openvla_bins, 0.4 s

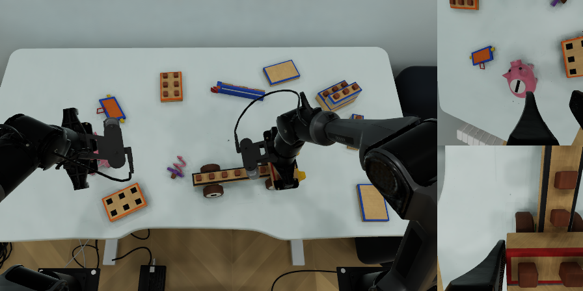R 142 54 834, 0 41 91, -14 -90 41, 99. L -252 10 673, 1 6 100, 16 98 -6, 42. Camera 854, 1 -40 -92

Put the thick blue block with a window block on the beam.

129 109 100 130 127 125 255 128 128 128 128 128 128 107
